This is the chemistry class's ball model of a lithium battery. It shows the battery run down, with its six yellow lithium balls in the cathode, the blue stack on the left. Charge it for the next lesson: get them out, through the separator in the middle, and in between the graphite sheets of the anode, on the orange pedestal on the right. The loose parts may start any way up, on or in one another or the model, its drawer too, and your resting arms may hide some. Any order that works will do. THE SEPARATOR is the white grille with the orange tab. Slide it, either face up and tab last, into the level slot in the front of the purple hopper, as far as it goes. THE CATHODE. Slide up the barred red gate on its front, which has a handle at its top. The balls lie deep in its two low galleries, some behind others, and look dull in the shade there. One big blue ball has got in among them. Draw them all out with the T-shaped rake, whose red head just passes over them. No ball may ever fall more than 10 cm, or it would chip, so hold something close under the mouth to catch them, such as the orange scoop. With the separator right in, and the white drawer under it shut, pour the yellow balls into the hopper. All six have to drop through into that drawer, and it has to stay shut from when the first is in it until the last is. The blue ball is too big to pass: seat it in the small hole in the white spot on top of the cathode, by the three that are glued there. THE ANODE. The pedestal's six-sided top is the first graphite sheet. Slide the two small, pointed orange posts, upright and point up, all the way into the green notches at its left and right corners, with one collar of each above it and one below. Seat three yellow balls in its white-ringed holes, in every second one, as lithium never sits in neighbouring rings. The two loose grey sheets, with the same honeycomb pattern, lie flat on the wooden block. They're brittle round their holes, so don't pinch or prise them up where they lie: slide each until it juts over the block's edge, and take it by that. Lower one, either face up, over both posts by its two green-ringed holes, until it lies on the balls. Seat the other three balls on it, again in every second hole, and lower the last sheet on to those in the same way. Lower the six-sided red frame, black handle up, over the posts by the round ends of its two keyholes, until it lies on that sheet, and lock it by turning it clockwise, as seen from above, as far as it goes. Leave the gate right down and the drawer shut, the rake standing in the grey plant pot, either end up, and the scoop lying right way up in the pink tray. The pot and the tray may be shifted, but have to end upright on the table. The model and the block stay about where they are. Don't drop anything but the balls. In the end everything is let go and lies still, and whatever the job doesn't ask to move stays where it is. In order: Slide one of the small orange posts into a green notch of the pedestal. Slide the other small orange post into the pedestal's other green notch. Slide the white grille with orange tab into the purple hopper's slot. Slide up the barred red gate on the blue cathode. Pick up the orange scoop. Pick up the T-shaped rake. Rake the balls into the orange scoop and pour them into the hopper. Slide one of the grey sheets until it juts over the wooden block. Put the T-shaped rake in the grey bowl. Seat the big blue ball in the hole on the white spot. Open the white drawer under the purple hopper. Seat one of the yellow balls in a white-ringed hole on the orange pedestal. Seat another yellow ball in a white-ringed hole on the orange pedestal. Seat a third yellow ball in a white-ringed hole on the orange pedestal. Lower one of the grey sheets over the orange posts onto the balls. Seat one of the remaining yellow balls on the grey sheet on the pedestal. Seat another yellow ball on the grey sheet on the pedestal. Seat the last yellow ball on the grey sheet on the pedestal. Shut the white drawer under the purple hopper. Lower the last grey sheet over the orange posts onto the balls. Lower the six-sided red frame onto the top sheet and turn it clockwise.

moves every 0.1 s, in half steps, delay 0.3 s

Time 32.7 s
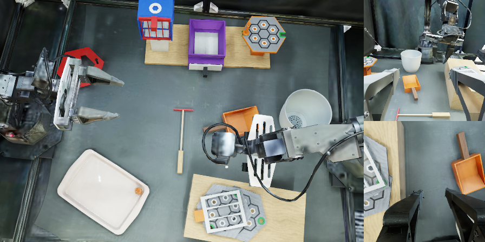C573 R536692290480598509510493599030 L469659314600504493507505600065

R434492481497500514500
R434494481499500516500
R426498476499498516500
R415502473497498518500
